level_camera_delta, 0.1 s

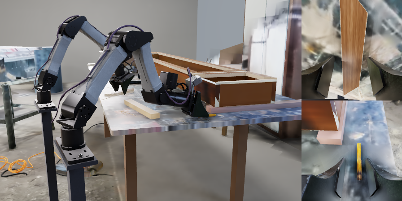R 214 314 1128, 94 22 26, 26 0 -96, 40. L -172 313 1600, 26 93 27, 73 0 -69, 66. Camera 331, 0 23 97, 100 1 0

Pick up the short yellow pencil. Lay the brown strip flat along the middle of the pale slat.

R499506497498499502499 L500500500500500500499
